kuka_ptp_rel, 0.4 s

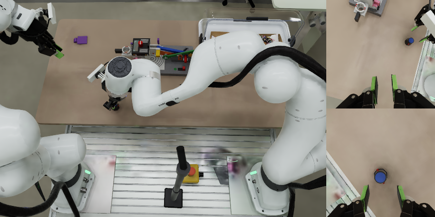R joints 21 33 55 -103 -43 133 41, 268 232 75, 15 20 -97, 82 -57 1, 56. L joints 14 -28 7 -133 -23 98 93, 388 435 251, -2 -43 -90, -92 -35 19, 30. Camera -208 25 1051, 42 1 -91, 2 -100 0

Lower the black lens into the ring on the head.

R: PTP_REL {A1 1.30, A2 1.52, A3 -0.93, A4 0.95, A5 -1.33, A6 0.09, A7 0.00}
R: GRIP(56.8)
L: PTP_REL {A1 0.12, A2 -0.07, A3 0.17, A4 -0.01, A5 0.09, A6 -0.15, A7 0.23}
